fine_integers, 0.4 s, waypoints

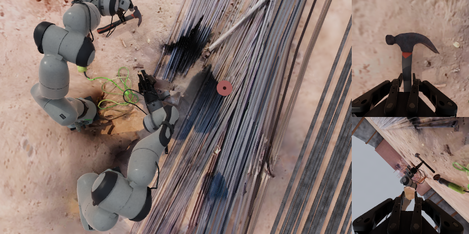R 442 251 239, 0 100 -1, -70 -1 -72, 32. L 465 702 35, 0 -3 -100, 1 -100 3, 34. Camera 480 -109 1305, 3 6 -100, 92 -40 1
44210,25076,23927,-14971,6065,5982,3219,46491,70237,3531,31078,212,30,3383

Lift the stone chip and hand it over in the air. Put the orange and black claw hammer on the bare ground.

44373,25540,23613,-14903,6209,6098,0,46105,71790,1557,31392,-66,-60,26
